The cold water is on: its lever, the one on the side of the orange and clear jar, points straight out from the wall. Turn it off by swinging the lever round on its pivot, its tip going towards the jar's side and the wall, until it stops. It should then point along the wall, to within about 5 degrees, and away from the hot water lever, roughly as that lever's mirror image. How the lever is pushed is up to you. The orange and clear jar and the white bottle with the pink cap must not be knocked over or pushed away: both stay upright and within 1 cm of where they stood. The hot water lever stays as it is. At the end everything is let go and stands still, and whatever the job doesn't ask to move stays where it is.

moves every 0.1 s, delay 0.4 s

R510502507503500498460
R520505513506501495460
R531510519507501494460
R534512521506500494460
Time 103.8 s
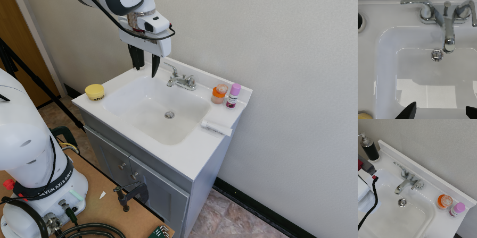C544 R474594411501600507584503446080e412482316

R535511525506500495466
R535511524506501495483
R533513524507501494500
R532515525507501494500
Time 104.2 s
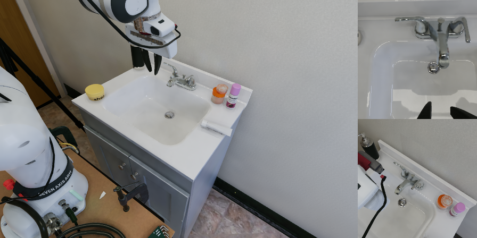C544 R483596417508599515583502445025e416482319

R529520526507501494500
R529522527506501494500
R525522522504500496500
R522521517
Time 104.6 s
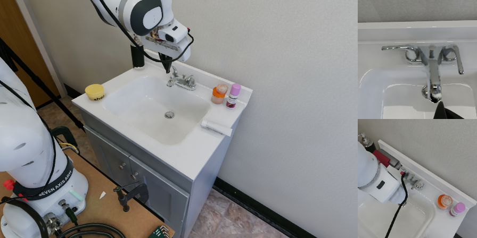C544 R496601427515596525583501444000e428484329

R523514507
R524511500
R523508492
R522506489
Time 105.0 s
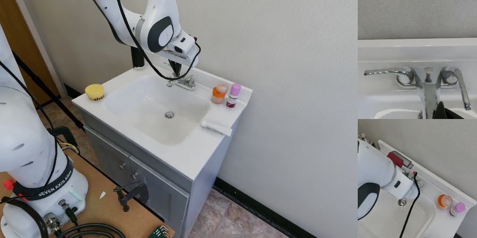C544 R507610436521593531583500444000e440488338

R524504488
R526502490
R524501498
R523501503
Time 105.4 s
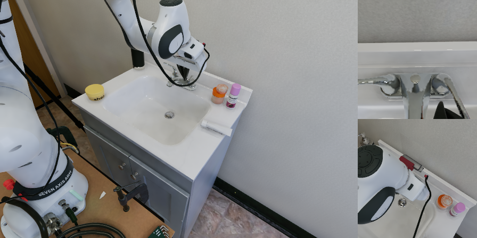C544 R515615436521593531583500444000e447491341

R519500508
R516499509
R510499510
R508499509
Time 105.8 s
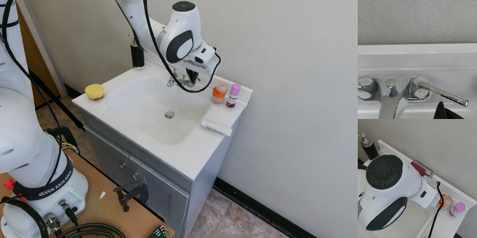C544 R525616432522593531583500444000e451493341

R505499506
R505497506
R504496505
R504496505
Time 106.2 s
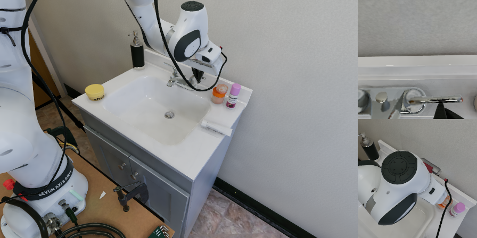C544 R530617435521593531583500444000e455495343

R504496505
R504496505
R504496505
R504496505
R497492497501500499540
R490488488501500499540
R481478480501500499540
R477472477500500500540
R477467477500500500536
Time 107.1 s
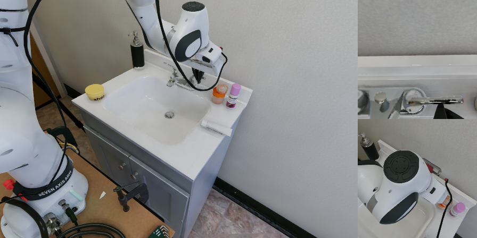C544 R530617435520593530583500444005e454495342

R477466477500500501521
R486481486500500500506
R495495495
R502504501
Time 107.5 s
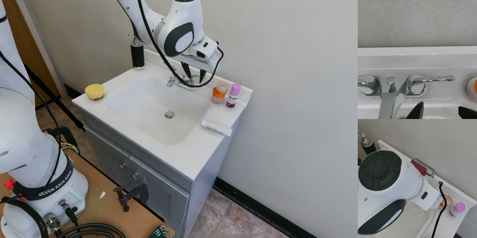C544 R524608427522593531583500443065e445489336

R503502501
R501498500
hold
hold
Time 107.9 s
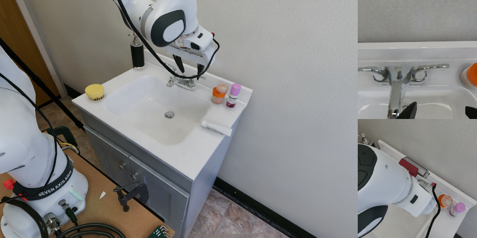C544 R519601423521593531582500443078e435485331

hold
hold
hold
hold
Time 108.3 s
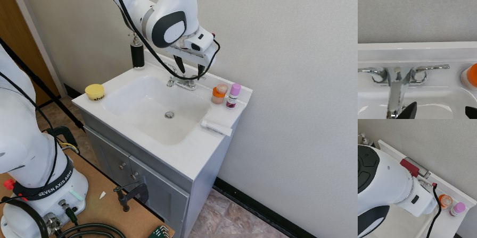C544 R519601423521593531582500443078e436485331

hold
hold
hold
hold
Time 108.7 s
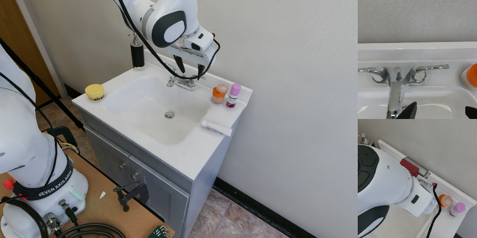C544 R519601423522593531583500444078e436485331

hold
hold
hold
hold
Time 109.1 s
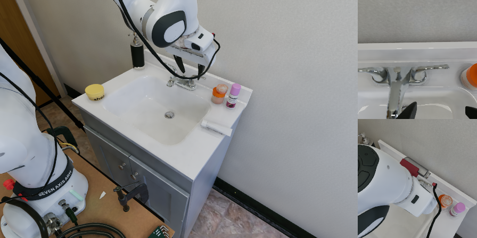C544 R519601423522593531583500443078e436485331

done
